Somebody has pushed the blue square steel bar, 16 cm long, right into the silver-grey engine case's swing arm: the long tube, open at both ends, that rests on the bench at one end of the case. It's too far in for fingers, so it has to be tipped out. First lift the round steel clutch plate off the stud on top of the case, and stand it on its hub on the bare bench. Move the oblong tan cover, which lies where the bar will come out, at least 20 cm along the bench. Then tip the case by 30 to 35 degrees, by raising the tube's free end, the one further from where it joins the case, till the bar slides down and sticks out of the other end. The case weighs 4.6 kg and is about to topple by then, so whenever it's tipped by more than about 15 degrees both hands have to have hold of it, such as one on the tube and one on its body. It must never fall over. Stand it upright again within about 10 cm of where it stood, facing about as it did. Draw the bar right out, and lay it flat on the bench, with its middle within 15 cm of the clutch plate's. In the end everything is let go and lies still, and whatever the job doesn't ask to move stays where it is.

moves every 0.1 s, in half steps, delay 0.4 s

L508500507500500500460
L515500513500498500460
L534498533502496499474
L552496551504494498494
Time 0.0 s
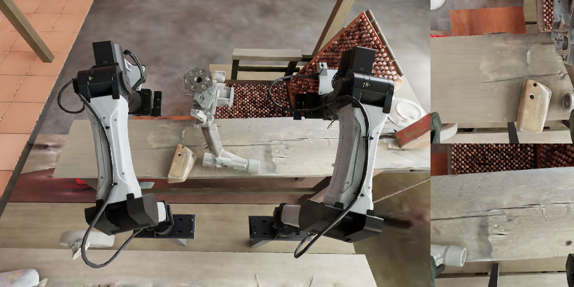C562 R569635351501588548600500498098 L446637354500588547600500499089

L561490567507492497500
L559488572510488498500
L554486570510486498500
L553486568510484498500
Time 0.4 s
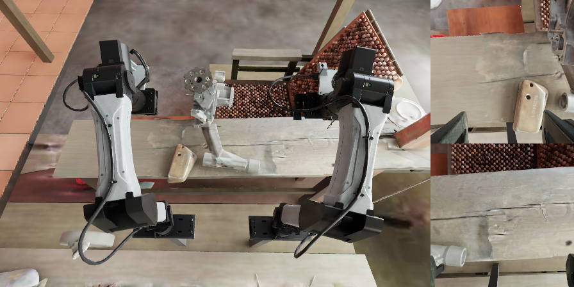C562 R569635351501588548600500498098 L451638357501589545600500497054

L553486568510484498500
L548486564510486498500
L535488548508486499500
L526490539508488499500
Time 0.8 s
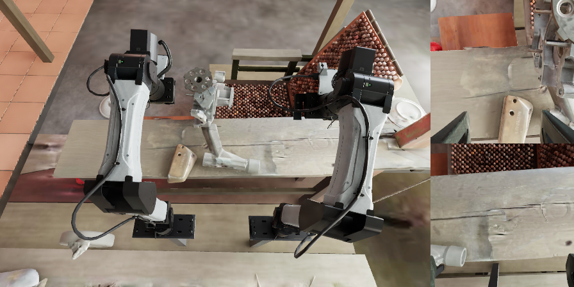C562 R569635351501588548600500498098 L463637368502588548600499499054

L522490534506488499500
L524490533506492499500
L521492532504492500500
L518496525504494500500
